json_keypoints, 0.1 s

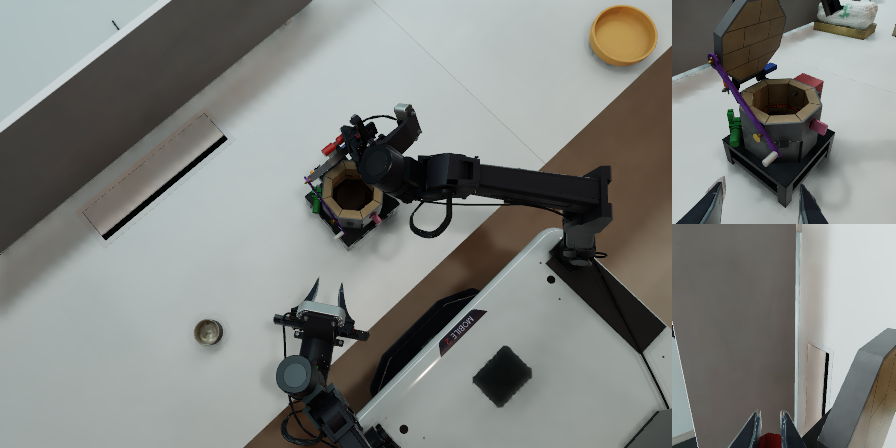R 465 -50 311, 86 -8 -50, -50 1 -87, 14. L 294 159 227, 58 -79 -21, -81 -59 -2, 42. Camera 204 200 1200, 17 -13 -98, -69 -73 -2
{"right": {"points": [361.9, -40.5, 371.4, 474.0, -50.2, 326.3, 456.9, -49.7, 296.6]}, "left": {"points": [224.8, 253.5, 251.8, 269.1, 140.5, 226.4, 319.3, 177.0, 227.7]}}

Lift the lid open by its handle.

{"right": {"points": [375.3, -40.9, 376.0, 485.2, -49.8, 327.2, 473.8, -49.5, 307.0]}, "left": {"points": [224.9, 253.5, 251.9, 269.0, 140.4, 226.4, 319.7, 177.3, 227.7]}}
